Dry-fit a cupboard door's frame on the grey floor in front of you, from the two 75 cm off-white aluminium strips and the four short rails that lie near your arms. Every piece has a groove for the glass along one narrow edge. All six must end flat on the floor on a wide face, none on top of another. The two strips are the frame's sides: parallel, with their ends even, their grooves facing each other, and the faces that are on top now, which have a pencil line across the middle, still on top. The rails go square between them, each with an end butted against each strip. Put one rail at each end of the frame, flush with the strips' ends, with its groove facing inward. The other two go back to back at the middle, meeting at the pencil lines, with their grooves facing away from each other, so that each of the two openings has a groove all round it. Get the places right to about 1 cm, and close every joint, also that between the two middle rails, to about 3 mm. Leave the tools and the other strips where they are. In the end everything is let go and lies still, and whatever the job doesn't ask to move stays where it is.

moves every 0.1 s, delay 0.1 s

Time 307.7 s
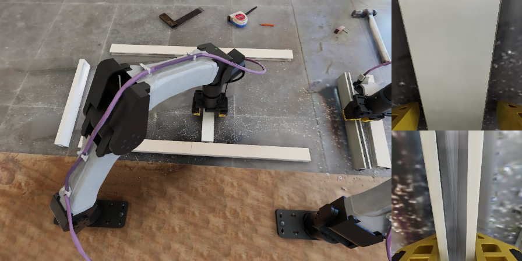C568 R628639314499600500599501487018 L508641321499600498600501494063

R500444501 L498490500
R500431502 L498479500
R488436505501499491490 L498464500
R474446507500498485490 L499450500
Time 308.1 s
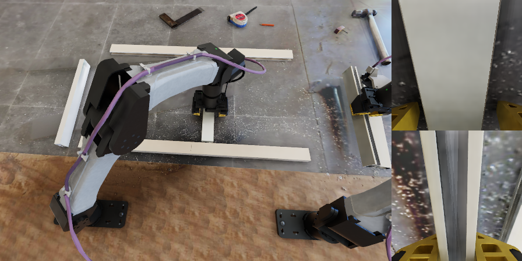C568 R629630316499600499599501487018 L508640321499600498600501494063

R466462508498498481490 L492443501
R463476510497497478490 L483443499
R473485504496500479490 L476447497
R482486504498502478490 L467452500502500500500
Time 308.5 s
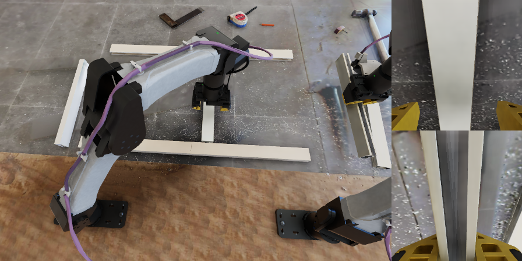C568 R616623320511599497599489492018 L508631321498600497600502494063

R488482508501502476490 L457458505504500498500
R486483511502501475490 L447467507504500498500
R492483509503501480490 L463476511505501498500
R492484510503501480490 L468482514506502497500
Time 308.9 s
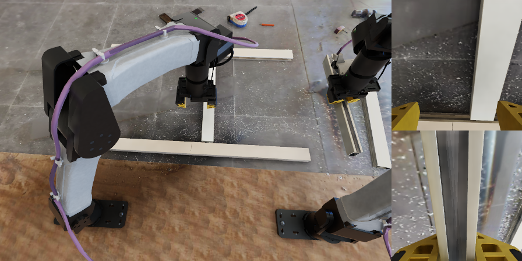C568 R608623323526596494596474494018 L495623320497600495600503497063

R491486510502501479490 L467485513507503497500
R487487513501501476490 L457485511506503498500
R489489511501500480490 L466480514507502497500
R489489512501500480490 L466479516509502497495
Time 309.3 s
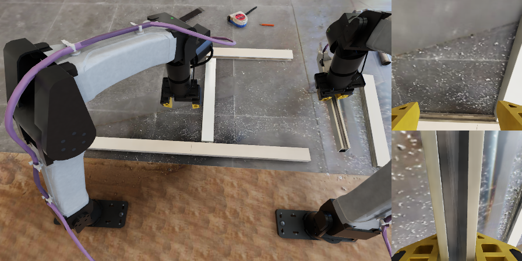C568 R602623326539592495592461494018 L484623320497600495600503498063

R491485511501501479490 L465482514508503497495
R488484514501500476490 L457484511507504498500
R490484510500499480490 L465483513507503498500
R489485508499499480490 L465483513508503498500
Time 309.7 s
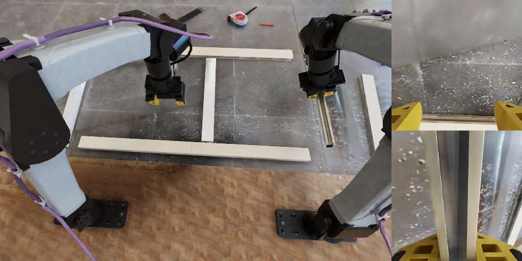C568 R594625330551586495585448495018 L471622323498600497600502500059

R491484507499500479490 L464484512508504499500
R488484510500499476490 L456485510507504499500
R490484506499498480490 L464484511507503499500
R494489503499498482490 L464484512507503499500
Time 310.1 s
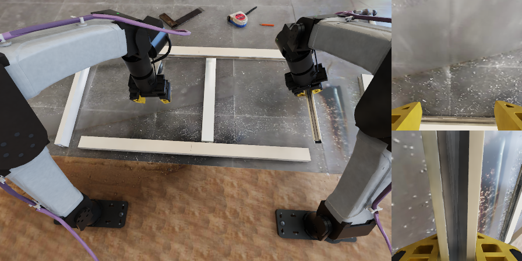C568 R590626333560580494579439494018 L461622324499600498600501500059

R499493502500499484490 L463485511507504500500
R500498504500498484490 L456486510507504500500
R500495504500497486490 L463485509507503500500
R500493504501497488490 L463485509507503500495
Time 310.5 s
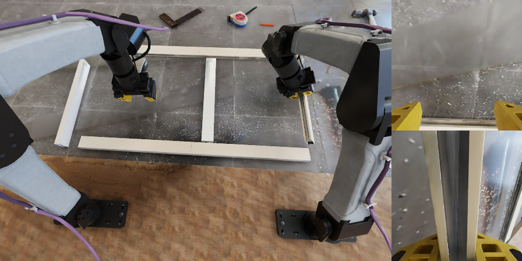C568 R587631333567574491574433495018 L448622326500600500600500502059

R502490505502497489490 L462485509507504500495
R504491505502497490490 L455486509507504500500
R504492505501496491490 L463486508507503500500
R503490505501496491490 L465485508507504500500
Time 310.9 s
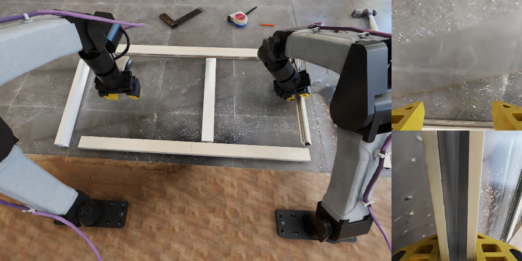C568 R587632333568573491573432494018 L438621327500600501600500502055

R503489505502496491490 L464486508507505500500
R503488505501496491490 L457486508507504500500
R503488505501496491490 L464486507506503500500
R503489505501496492490 L466486506506504500500
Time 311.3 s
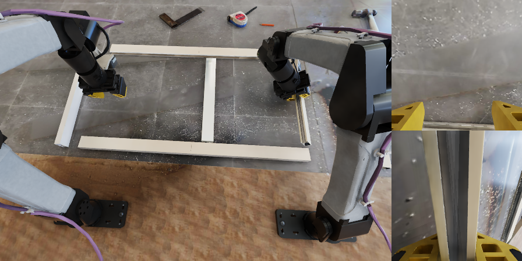C568 R587632333568573491573432494018 L424621329500600503600500504055

R503488505501496492490 L465486507507505500500
R502487505502496492490 L458485508507505500500
R503487505502496492490 L465485508507503500500
R503487505502496492490 L466485509507504500495
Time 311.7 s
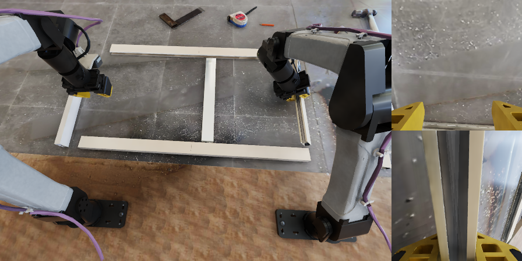C568 R587633333568573491573431495018 L414621329499600504600501504055

R503487505501496492490 L465485511507505500495
R503487504501496492490 L459485514507505500500
R503487505501496492490 L465485514507503500500
R503487505501496492490 L466490514506504499500
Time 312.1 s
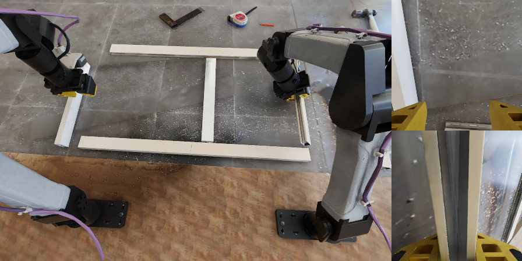C568 R587633333568573491573432494018 L401619330498600507600502505050

R503487504501496492490 L467494512505505499500
R503487504501496492490 L463495512505504498500
R503487504501496492490 L468494511505503499500
R503487504501496492490 L476498511505504499500
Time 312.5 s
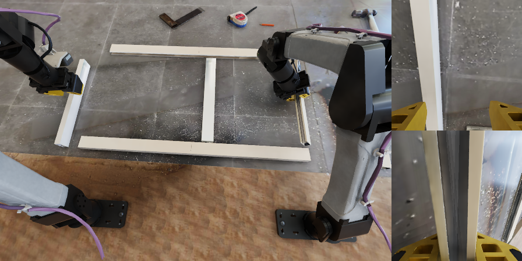C568 R587633333568573491573432494018 L392620331499600508600501505050

R503487504501496492490 L483501511505505499500
R502488504501496492490 L484504512505504499500
R502489503501497493490 L484503511505503499500
R502491502500498495490 L486501511505503500500
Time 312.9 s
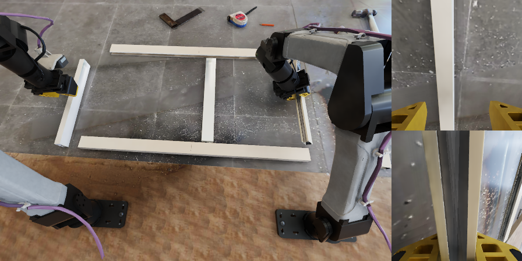C568 R587632334571570493570429496018 L387623331499600507600500503050

R503493501500499497490 L490501511505503500500
R503493501 L493501510505503500500
R503494501 L494503509505502499500
R503494501 L495506507504502499500
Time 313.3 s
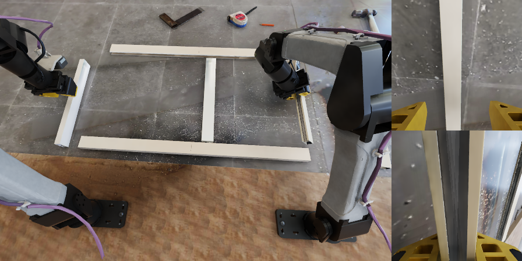C568 R587631334572569494569428496018 L385624332499600509600501503050

R503494501 L496507504503502499500
R503494501 L497506502502502498500
R503494501 L497503502502502498500
R502494500 L497501503502502499500
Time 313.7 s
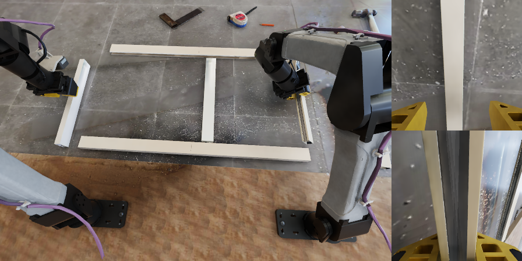C568 R587631334572569494569428496018 L385626333499599510600501502050

R502495500 L497500502
R501496499 L497500502
R501496499 L497500501
R501496499 L497500501
